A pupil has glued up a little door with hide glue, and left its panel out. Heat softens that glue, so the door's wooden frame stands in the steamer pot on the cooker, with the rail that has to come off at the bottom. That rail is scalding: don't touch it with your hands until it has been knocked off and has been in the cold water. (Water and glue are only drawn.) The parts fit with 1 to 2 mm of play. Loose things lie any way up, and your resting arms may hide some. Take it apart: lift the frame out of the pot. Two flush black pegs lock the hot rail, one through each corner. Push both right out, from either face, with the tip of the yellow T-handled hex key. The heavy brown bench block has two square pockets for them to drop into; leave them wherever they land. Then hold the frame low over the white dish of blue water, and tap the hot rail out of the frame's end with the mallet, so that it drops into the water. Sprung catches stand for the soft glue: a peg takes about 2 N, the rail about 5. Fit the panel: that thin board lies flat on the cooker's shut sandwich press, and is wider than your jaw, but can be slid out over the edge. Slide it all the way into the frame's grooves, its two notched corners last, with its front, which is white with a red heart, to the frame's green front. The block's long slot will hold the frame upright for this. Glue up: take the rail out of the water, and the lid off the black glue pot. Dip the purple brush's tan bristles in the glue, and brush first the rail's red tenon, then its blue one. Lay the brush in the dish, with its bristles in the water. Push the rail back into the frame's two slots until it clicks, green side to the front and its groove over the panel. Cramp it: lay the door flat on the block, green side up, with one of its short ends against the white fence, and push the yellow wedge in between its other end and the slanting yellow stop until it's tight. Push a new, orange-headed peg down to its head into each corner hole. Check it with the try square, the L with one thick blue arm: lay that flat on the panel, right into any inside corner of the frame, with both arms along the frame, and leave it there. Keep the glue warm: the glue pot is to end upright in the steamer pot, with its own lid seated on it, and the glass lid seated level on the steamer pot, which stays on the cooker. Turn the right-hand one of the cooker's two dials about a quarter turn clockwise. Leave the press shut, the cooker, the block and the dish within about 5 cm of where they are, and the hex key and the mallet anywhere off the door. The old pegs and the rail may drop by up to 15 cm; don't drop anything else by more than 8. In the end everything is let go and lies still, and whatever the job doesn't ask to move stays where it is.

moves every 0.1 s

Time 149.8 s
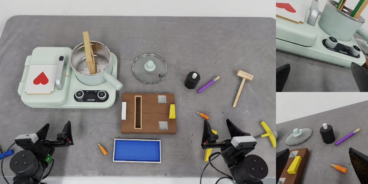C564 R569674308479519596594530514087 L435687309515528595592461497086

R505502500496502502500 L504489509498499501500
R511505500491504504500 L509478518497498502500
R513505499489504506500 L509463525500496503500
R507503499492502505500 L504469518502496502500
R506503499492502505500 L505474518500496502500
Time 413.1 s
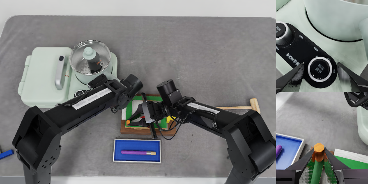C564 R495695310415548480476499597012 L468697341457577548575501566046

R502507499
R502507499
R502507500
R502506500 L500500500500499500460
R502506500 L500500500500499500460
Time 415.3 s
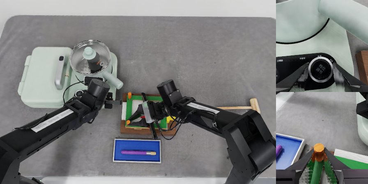C564 R496695310415548479476499597012 L470697341508577564599501487033

R502506500 L503498500501522500490
R502506500 L503498500501522500490
R502506500 L503498499501522500490
R502506500 L503498499501521500490
R502506500 L503498499501521500490
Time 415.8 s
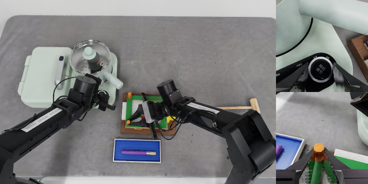C564 R496695310415548479476499597012 L471697341528577557590501456033

R502506500 L503498499501522500490
R502506500 L503497499501522500490
R502506500 L502498499501522500490
R502506500 L502498499501522500490
R502506500 L503498499501522500490
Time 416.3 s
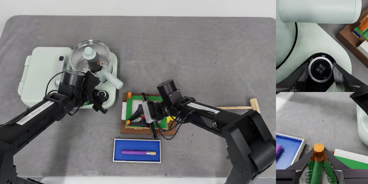C564 R496695310415548479476499597012 L471697340545577545570501429033

R502506500 L502498499500514500490
R502506500 L502497499501507500490
R502506500 L502497499
R502506500 L502498500
R502506500 L502498500
R502506500 L502498499
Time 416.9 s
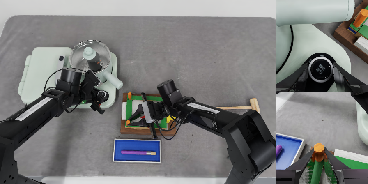C564 R496695310415548479476499597012 L471697340548577541564501424033

R502506500 L502498500
R502506500 L501498500
R502506500500501497514 L501498500500501499514
R502506500500501497511 L501498500500501499514
R502505500499501498508 L502498500500500499511
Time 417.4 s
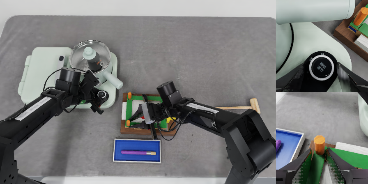C564 R497698310417552480477500597022 L470697340549577541564500423045

R498495499 L502497501
R498495499 L502497501
R498495499 L501498501
R498496499
R512490500502501500500 L493491495500500500500
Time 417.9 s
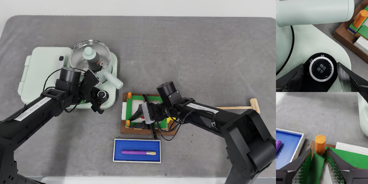C564 R497697310416551481478501597022 L471696340549577542564500423045

R525483502503503498500 L486483488499501501500
R525485503503503497500 L486485488
R528489501505504495500 L481490485498501503500
R532489498506505493500 L476490482497502505500
R534487500507506492500 L474490480496503506500
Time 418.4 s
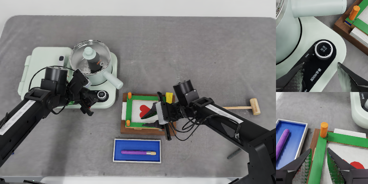C564 R510690310419558490485496599022 L462688334547579540564502423045

R535488499507507491500 L472493479495503506500
R537489498507507490500 L470493477495504507500
R538487498507508490500 L468493476495504507500
R524493498505505494500 L480496483496503505500
R523493498505504494500 L480498483496503505500
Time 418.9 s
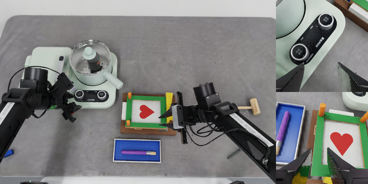C564 R525685309427568505495488599022 L449685326541585534561502421045

R530490498506506492500 L474497481496503506500
R536486498508507491500 L467495477495504507500
R524492498505504494500 L479498483496503505500
R524493498504505494500 L479500482496504506500
R530490498506506492500 L472500480495504507500
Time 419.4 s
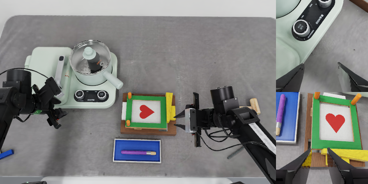C564 R538681308436575518503479598022 L438683319535589528558503418045

R536486498508507491500 L465499476495503509500
R524491498505504493500 L478500482496503506500
R524490498505505493500 L478502481496504506500
R530487499506506492500 L472503479495504506500
R536484499508507491500 L466504475494504508500
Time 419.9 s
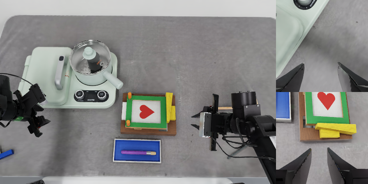C564 R552676307448580531510470595022 L424683311527594523555504417045

R524489498506504494500 L479503482495503505500
R524489498506504494500 L480504482495504505500
R530487498507506492500 L474506479495503506500
R536484498508507490500 L467509475494504508500
R523489498505504494500 L480507481495504505500
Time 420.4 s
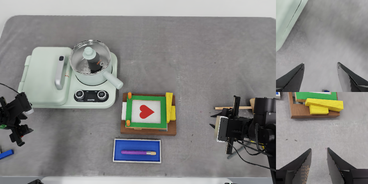C564 R565671306462582543515460590022 L411684304518597518552506415045

R509494499503501497500 L481509480495504504500
R501497500 L476512477494503505500
R501497501 L470514473493504507500
R500497501 L481510481494504504500
R500496501 L481511482495504504500
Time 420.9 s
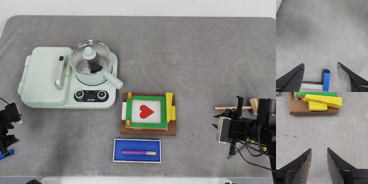C564 R566671305463582544515459590022 L400688297511599512548505413045

R500497501 L477514479494503505500
R500498501 L473515477494503506500
L482512482495503503500
L486510485495503502500
L487510485495503502500
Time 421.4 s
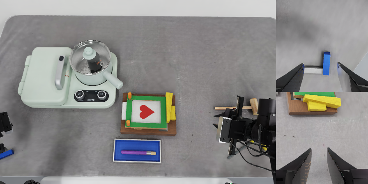C564 R566670306463582544515458590022 L389692290503600507546505411045

L488510485495503502500
L491509487496502502500
L494508489496502501500
L495506490497502500500
L497506490497502500500
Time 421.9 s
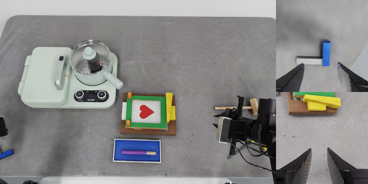C564 R566670306463582545515458589022 L384695287499600505544505410045

L497506490497501500500
L497506490496501500500
L497506491496501500500
L500505492497501499500
L503504493497501499500
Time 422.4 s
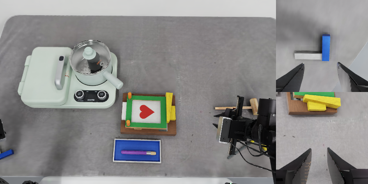C564 R566670306463582545515458589022 L382696285497600504543505410045

L504503494497501498500
L504503494497501498500
L504503494498500498500
L504502494
L504502495
L502501497
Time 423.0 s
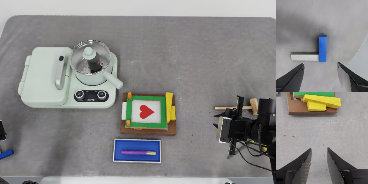C564 R566670306463582545515458589022 L382697284499600502543503410045

L501501498
hold
hold
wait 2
L501511501499500500484
L501519501499501500484
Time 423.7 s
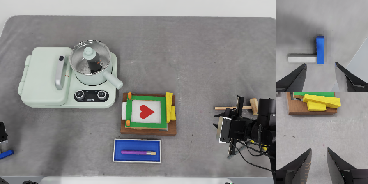C564 R566670306463582545515458589022 L383699283500600501543501410035

L500517502500500501491
L498514503
L498514502
L499513502
L499509502
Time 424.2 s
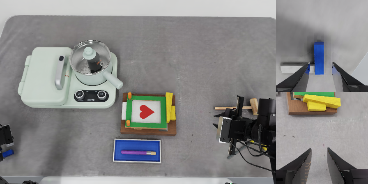C564 R566670306463582545515458589022 L383706283499600501542501409030

L498508502
L498508502
L499508502
L499508502
L499508502
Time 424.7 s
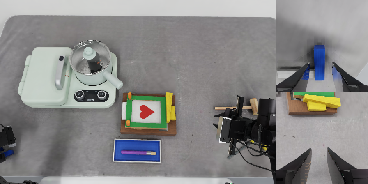C564 R566670306463582545515458589022 L383710284499600501542502409030

L499506501
L499503501
hold
hold
hold
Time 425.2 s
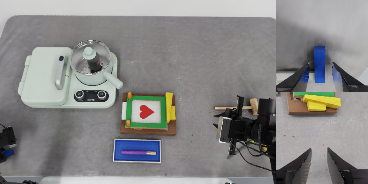C564 R566670306463582545515458589022 L383711284499600501543502410030

hold
hold
L500500500500500500471
L500500500499500500471
L500500500499500500485
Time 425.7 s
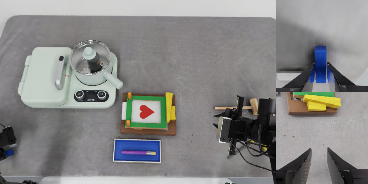C564 R566670306463582545515458589022 L383711284498600501543502410015

L500500500500500500486
L500500500500500500486
hold
L502488501
L504476501
L514477504500502500490
L523486506
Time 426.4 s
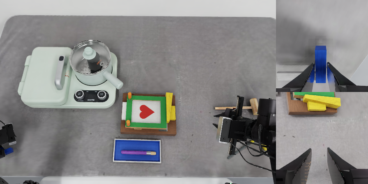C564 R566670306463582545515458589022 L386705285498600501541502409015

L532496507500502499490
L536502508500502499490
L533504508
L532501511500501500490
L533499513501501500490
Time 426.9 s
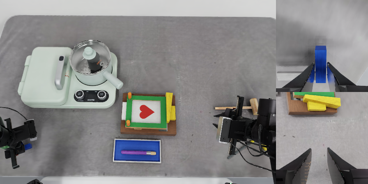C564 R566670306463582545515458589022 L403705290499600500536500407015

L535498513501501500490
L535496512500501500490
L535494513500500500490
L534492514500500500490
L520494511
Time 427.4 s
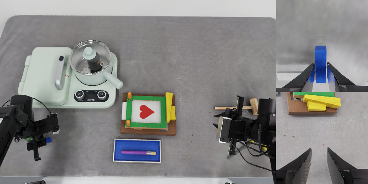C564 R566670306463582545515458589022 L419704295499600499531499405015

L519493511501500500490
L526490513
L534488517502502499490
L521492511
L521492510501500499490
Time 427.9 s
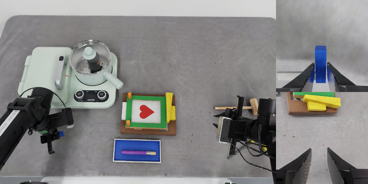C564 R566670306463582545515458589022 L430701300499600499528500404015

L528490513500501499490
L535488517501502499490
L522491511
L521491510501500499490
L528489512501501499490
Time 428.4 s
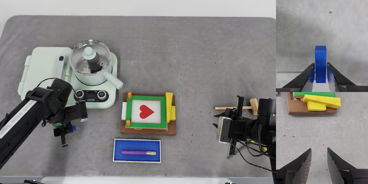C564 R566670306463582545515458589022 L442698306499600499525499403015

L535487516501503499490
L522490510
L521491509501501499490
L528489511501501499490
L536487515501503499490
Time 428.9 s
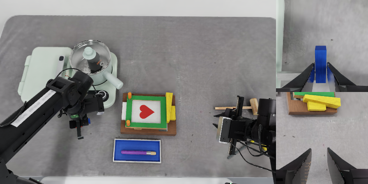C564 R566670306463582545515458589022 L456693311499600499520500402015

L522491510
L521492508500501499490
L528490510500502499490
L537488513501503499490
L523491508
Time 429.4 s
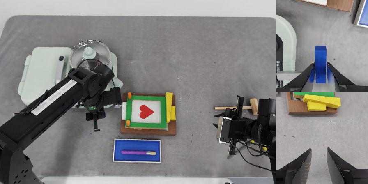C564 R566670306463582545515458589022 L469690316500600499515500401015

L522493506501502499490
L529492507501503499490
L538491510501504499490
L538494508500504499490
L538497505500504500490
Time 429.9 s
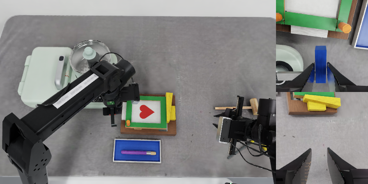C564 R566670306463582545515458589022 L484688319500600500509500400015

L537498503500505500490
L537502500501505499490
L532506498501505499490
L529508498501504499490
L521505500501503499490
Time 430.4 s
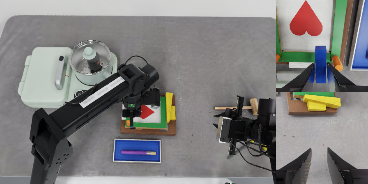C564 R566670306463582545515458589022 L499691318499600499501499400015

L515506500
L512507499501502499490
L511508499
L510507499
L508507500501501499490
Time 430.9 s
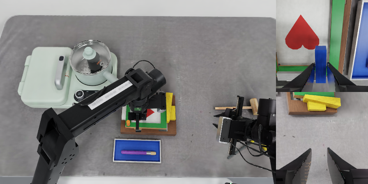C564 R566670306463582545515458589022 L504694317500600499498499400015

L507506500
L506506500
L507506499501501499490
L506506499
L504503500
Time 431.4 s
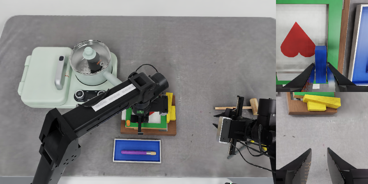C564 R566670306463582545515458589022 L506697316500600500497500400015

L503501502
L502500502
L502500502
L502499502
L502499502
L502500502
L501499502
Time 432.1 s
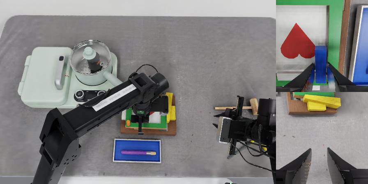C564 R566670306463582545515458589022 L506697316500600500497500400015

L501499501
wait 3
L500504500500501501490
L500508500
L500507500
L499507499501500501490
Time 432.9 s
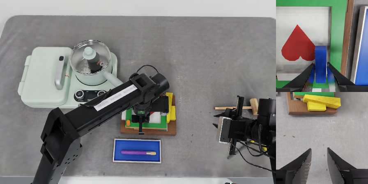C564 R566670306463582545515458589022 L507698317500600501497501400015

L498508498
L497506497
L497503497
L496501496
L495501495
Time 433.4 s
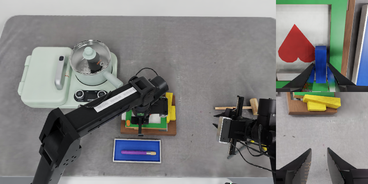C564 R566670306463582545515458589022 L506700316500600502497502400015

L495501495
L496501496
L497501497
L497501497
L497501497
L497501497
L497501497
L497501497
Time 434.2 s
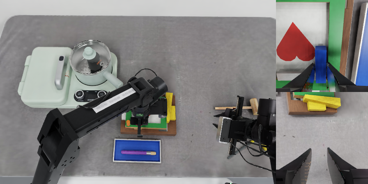C564 R566670306463582545515458589022 L505700316500600502497502400015

L498501497
L498501498
hold
hold
L500500499499500500514
L500500499500500500509
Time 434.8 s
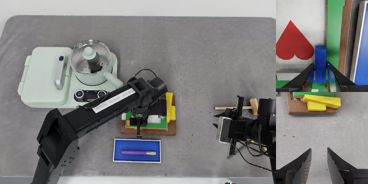C564 R566670306463582545515458589022 L505700315499600501497501400020

L500500500500500500506
L502500501
L502500501
L502500501
L502488501
L500477501
L500466501
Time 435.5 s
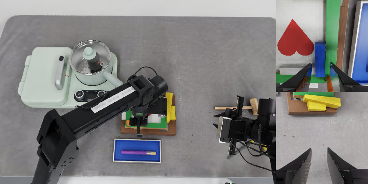C564 R566670306463582545515458589022 L505696315499600501497501400024

L500461500
L500457499
L499456498
L498474498
L497492497
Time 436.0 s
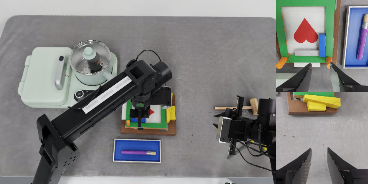C564 R566670306463582545515458589022 L505679315500600502496502400024

hold
hold
hold
hold
hold
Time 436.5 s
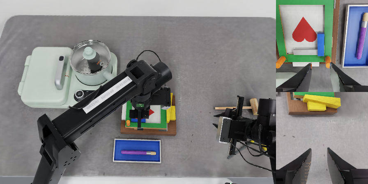C564 R566670306463582545515458589022 L505679315499600502496501400024

hold
hold
hold
hold
hold
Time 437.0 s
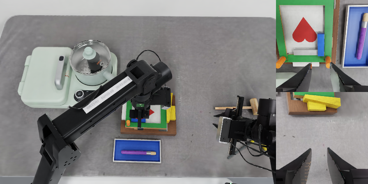C564 R566670306463582545515458589022 L505679315499600502496502400024

hold
hold
hold
hold
hold
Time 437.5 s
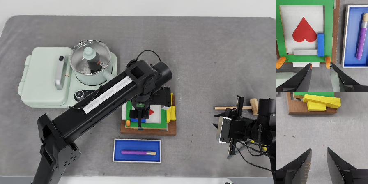C564 R566670306463582545515458589022 L505679315499600502496502400024

done
